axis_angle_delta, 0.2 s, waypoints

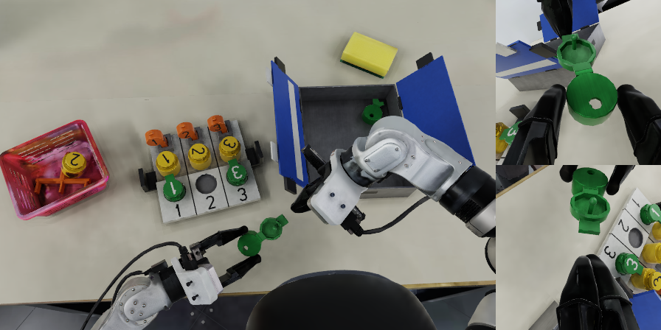R 261 -30 115, -21 63 -75, 63 67 39, 0. L 209 51 87, 43 -90 -6, -81 -36 -46, 36. Camera 76 54 682, 41 -2 -91, -4 -100 0

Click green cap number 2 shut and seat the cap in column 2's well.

right position: 0.0 0.0 0.0; rotation: 0.83 0.26 0.49 0.1
left position: -0.1 -0.1 0.1; rotation: -0.68 -0.40 -0.62 0.4; gripper: 0.0
